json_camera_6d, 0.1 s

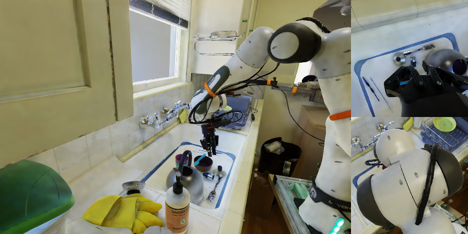R 196 197 911, 15 99 0, -73 11 -68, 36. Camera 636, 3 -94 -33
{"arm": {"position": [0.196, 0.197, 0.911], "rotation": [0.671, -0.102, -0.735, -0.727, 0.107, -0.678], "gripper": 0.036}}

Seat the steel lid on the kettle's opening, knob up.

{"arm": {"position": [0.211, 0.206, 0.926], "rotation": [0.480, -0.161, -0.862, -0.870, 0.040, -0.492], "gripper": 0.036}}
